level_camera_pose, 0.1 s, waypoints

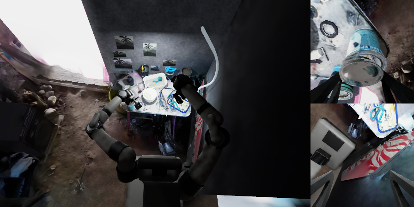R 189 894 497, -1 100 1, 76 0 65, 89. L -168 1196 635, -13 98 16, -75 1 -66, 59. Camera 1292, 2 89 46, 100 -2 0
R547723374499600501576500565089 L458799409487598516425501434059

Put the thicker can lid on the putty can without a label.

L457800409487598516424500435047
